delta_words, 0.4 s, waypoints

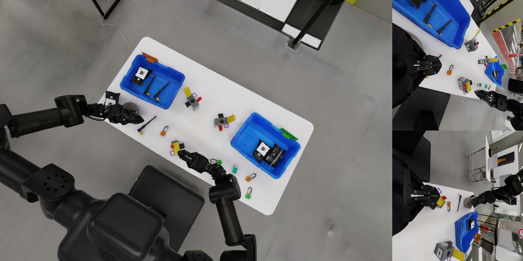R -84 1039 64, -73 55 40, 49 2 87, 0. L -299 1036 238, 68 74 -5, -7 0 -100, 0. Camera 1152, 0 98 17, 100 0 0

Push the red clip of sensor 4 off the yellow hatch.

R up 4 away 2 tipaway 1 L right 123 up 20 near 106 ccw 15 tipleft 2
